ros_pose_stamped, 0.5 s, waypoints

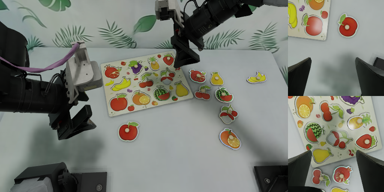R 343 2 137, 3 62 -78, 100 -9 -3, 74. L 166 236 143, 22 -66 -72, -94 -34 2, 75. Camera 12 114 512, 46 -3 -89, -3 -100 2
right_pose: {position: {x: 0.3434, y: 0.0021, z: 0.1371}, orientation: {x: -0.699, y: -0.636, z: -0.234, w: 0.231}}
right_gripper: {position: 0.0745}
left_pose: {position: {x: 0.1659, y: 0.2361, z: 0.1433}, orientation: {x: 0.760, y: -0.530, z: 0.300, w: 0.225}}
left_gripper: {position: 0.0754}

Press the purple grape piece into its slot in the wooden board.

finished: true
